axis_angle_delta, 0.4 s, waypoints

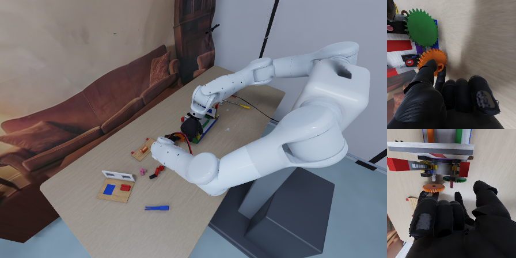R 427 100 106, -36 -32 -88, -53 -70 47, 43, tips 1 -124 193, 2 -174 196, -6 -136 119, 4 -135 105, 26 -135 103. L 523 143 45, -16 -97 -19, 72 2 -70, 17, tips 20 139 188, 21 167 185, -2 143 106, 14 142 90, 40 133 86. Camera 75 610 843, 39 -54 -75, -81 -59 0

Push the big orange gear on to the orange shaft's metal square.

right position: 0.0 0.0 0.0; rotation: 0.48 -0.33 0.82 0.1; gripper: 4.5; thumb: 0.1 -0.1 0.0
left position: 0.2 -1.2 -0.5; rotation: 0.54 -0.61 0.59 0.3; gripper: 0.0; thumb: 0.0 0.0 0.0; index: 0.0 0.0 0.0; little: 0.0 0.0 0.0
